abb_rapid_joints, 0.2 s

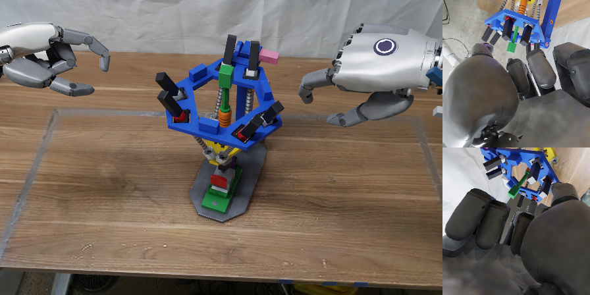R joints -43 -67 14 -123 0 46 43, 409 -118 431, 30 32 -90, -46 -78 -42, 32, tips -31 -145 235, -28 -186 236, -7 -141 131, 15 -145 126, 32 -144 124. L joints 39 72 10 -88 -42 -40 -50, 463 228 421, -16 -78 -61, 90 -38 24, 32, tips -50 140 238, -48 180 238, -18 134 146, 1 139 144, 16 150 121. Camera 2 10 853, 61 3 -79, 5 -100 1
T_ROB_R: MoveAbsJ [-43.4,-66.9,13.7,-123.1,-0.4,45.6,43.0], vmax, fine, tool0;
T_ROB_R: g_MoveTo 32.3;
T_ROB_R: Set_thumb [-31.3,-145.1,235.0];
T_ROB_R: Set_index [-27.8,-186.3,236.4];
T_ROB_R: Set_middle [-6.7,-140.7,131.4];
T_ROB_R: Set_ring [15.2,-145.2,126.4];
T_ROB_R: Set_little [31.7,-144.2,124.2];
T_ROB_L: MoveAbsJ [38.9,72.1,9.5,-88.3,-42.3,-40.3,-50.5], vmax, fine, tool0;
T_ROB_L: g_MoveTo 32.2;
T_ROB_L: Set_thumb [-49.8,139.8,237.7];
T_ROB_L: Set_index [-47.8,179.7,237.8];
T_ROB_L: Set_middle [-17.5,134.4,146.0];
T_ROB_L: Set_ring [1.3,138.5,143.5];
T_ROB_L: Set_little [16.1,149.7,121.4];

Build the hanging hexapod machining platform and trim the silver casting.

Stop;
